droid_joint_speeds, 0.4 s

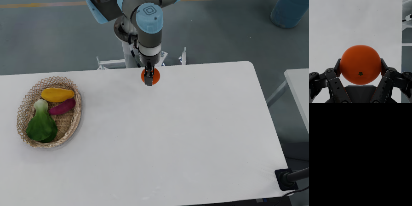R joints 144 -85 -130 -55 89 128, 335 228 113, 1 1 -100, -96 -28 -1, 73. Camera 801 438 864, -43 -18 -89, -38 92 0

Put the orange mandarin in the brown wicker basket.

[-0.14, -0.04, 0.04, 0.00, 0.00, -0.13, 0.62]
